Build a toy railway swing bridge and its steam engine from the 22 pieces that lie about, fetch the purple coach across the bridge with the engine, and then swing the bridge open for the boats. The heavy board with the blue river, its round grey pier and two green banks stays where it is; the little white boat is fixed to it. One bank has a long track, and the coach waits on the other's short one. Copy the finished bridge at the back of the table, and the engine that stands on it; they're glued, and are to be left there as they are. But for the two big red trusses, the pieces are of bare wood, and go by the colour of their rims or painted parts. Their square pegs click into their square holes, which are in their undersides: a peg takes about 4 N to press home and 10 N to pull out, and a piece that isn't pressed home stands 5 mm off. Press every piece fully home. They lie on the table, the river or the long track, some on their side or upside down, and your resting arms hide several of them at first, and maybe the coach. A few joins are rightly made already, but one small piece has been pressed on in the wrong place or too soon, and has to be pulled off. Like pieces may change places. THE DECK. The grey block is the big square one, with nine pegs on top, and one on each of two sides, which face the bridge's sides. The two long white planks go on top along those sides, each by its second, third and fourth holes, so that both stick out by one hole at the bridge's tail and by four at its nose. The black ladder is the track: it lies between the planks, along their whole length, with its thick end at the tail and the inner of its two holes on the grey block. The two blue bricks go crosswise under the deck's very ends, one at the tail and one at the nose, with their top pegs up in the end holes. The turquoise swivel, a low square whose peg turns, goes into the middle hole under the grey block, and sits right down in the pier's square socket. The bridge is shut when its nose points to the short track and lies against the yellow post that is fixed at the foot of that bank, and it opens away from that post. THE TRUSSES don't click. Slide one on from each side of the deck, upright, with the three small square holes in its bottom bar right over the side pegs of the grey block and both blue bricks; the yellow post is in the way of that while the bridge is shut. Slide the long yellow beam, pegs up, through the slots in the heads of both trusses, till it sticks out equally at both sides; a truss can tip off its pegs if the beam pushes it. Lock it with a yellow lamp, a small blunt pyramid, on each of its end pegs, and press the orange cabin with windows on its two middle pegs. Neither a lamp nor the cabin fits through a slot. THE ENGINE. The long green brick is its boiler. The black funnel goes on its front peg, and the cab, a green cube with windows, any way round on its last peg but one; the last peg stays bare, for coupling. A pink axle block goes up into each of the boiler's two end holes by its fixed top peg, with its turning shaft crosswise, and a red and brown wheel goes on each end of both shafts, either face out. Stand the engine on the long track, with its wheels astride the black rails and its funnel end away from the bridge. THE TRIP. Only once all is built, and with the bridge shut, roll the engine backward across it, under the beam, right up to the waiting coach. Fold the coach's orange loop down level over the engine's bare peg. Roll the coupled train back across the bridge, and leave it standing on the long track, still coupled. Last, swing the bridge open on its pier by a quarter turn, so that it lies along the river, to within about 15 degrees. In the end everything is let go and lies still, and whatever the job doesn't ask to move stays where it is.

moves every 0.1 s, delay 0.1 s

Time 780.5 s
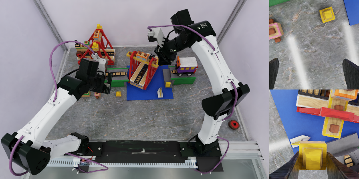C561 R528640371439576524533497594031 L460663350520576562595499470076

R499499519495513500490 L534474516511510495492
R496498529498515501490 L541470517513512495494
R496510524499512501490 L544468518514512494500
R499522511498509500490 L545467519515512493500
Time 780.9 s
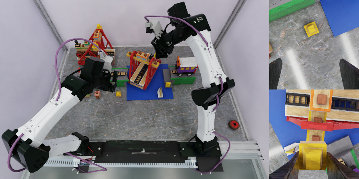C561 R526640380442576528542499591031 L470659353529569566592498461068

R501527502500506500490 L544467519515512493500
R499502505507504503490 L545466519515512493492
R497478509513503505490 L546464519515513492492
R497479509510502504490 L547463518515513492494
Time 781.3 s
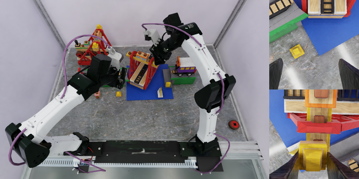C561 R527652379445580524546505589031 L482653357540560569587498451064

R498482506508502503490 L548462518516514491500
R499483503506502502490 L548462517516514491500
R500484501506502502490 L545463515515513491500
R500483500505501502490 L536467512512510492500
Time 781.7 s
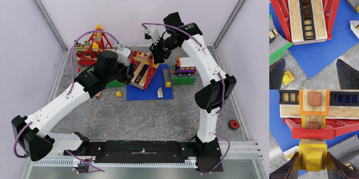C561 R526652381444579527547503588031 L494647361552549570581498441061

R501484500505501502490 L532470511511509493500
R500488500503500501490 L528473509510508494500
R500494501 L527476509510508494500
L525479507509508495500
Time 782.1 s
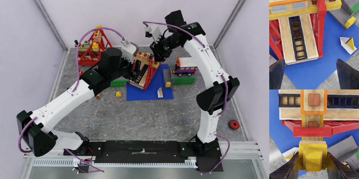C561 R526648381443576531548500588031 L502642364559541570576499436061

L522480506508507495500
R500502500 L519480506507506496500
R500504500 L518480505507506496500
R500506499 L517480505506505496500
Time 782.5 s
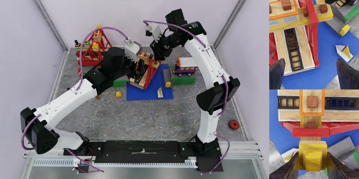C561 R526646381443576532548498588031 L506641365563536569574500432061

R500506499 L517481504506505496500
R500507500 L517482503506505496500
R500506500 L514484503505505497500
R500506501 L511485502504504498500
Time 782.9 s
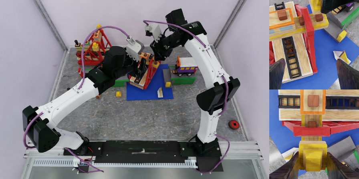C561 R526646381443576532548499588031 L509639366566533568572500431061

R500505501 L509486502504503498500
R500503501 L507487502504503498500
L507488502503503498500
L507488502503503498500
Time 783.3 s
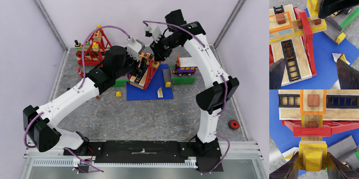C561 R526647381443577531548500588031 L510638366567532568571500430061

L506490502503502499500
L504493501
L502497500
hold
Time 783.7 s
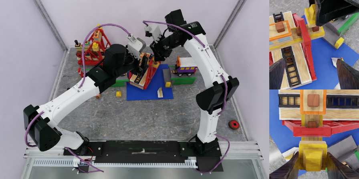C561 R526647381444577531548500588031 L511636367568529567570501428061

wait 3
R500505500499500499490
R500509500498500497490
R500512500497500496490
R500514500497499495490
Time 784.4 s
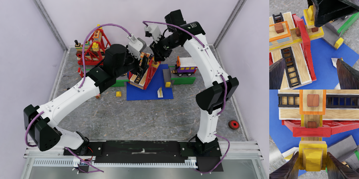C561 R526648381444577530548500588031 L512635366568529567570502428061

R500510499498499495490
R501505499499499496490
R501501498
R501501499
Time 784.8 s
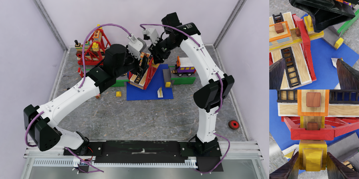C561 R526653381447581527547502588031 L512635366568529567570502428061

R501502499
R500503499
R500505499
R500503499
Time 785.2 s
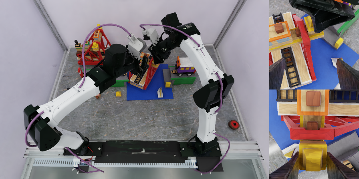C561 R526654381448581526547502588031 L512635366568529567570502428061

hold
R500498500
R500498499
R501498499
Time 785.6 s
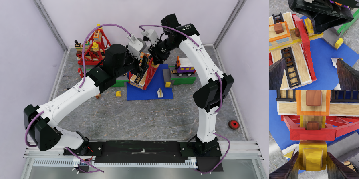C561 R526655381448581526547502588031 L512635366568529567570502428061

R501497499
R502497498
R502498498
R502498499
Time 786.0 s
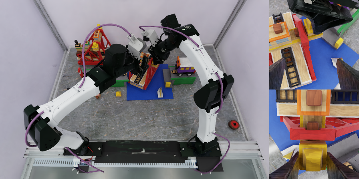C561 R526655381448581527547501588031 L512635366568529567570502428061

R501498499
R501498500
R501498500
hold
R500498499
R500498499
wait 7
